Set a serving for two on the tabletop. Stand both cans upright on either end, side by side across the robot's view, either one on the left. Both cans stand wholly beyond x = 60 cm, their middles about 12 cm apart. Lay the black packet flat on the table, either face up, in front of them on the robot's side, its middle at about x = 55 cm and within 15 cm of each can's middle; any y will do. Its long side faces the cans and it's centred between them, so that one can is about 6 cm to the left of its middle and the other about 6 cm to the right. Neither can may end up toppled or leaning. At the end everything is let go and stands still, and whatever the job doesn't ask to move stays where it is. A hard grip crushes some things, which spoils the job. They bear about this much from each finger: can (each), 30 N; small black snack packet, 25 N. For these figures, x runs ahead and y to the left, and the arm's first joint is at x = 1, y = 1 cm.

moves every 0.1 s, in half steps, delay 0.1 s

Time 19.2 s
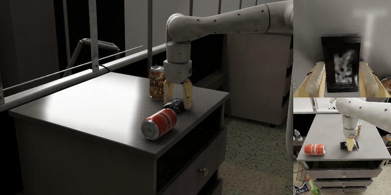C520 R527617535500600499586500448060e621537515

R500500500500500500540
R496472487495502503532
R494442477491502505513
R481430444484500511500
R474434418479502515500
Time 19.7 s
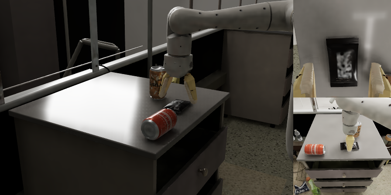C520 R526609531497600495585500447105e622537516

R470446403477500514500
R469456397477500516500
R470464393477500516500
R472472394475500514500
R473482400477500514500
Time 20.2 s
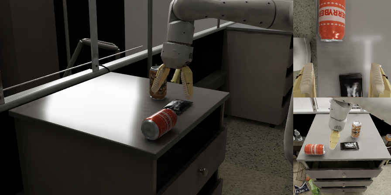C520 R519597506483595474584500445105e626538517

R476488408479500513500
R484498430482500509500
R489506449486500508500
R496506475493500505500
R499502492
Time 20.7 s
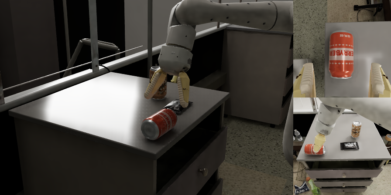C520 R514595488474588460583499445105e627538518

hold
hold
R495524491
R492546486
R495560483
R493562483
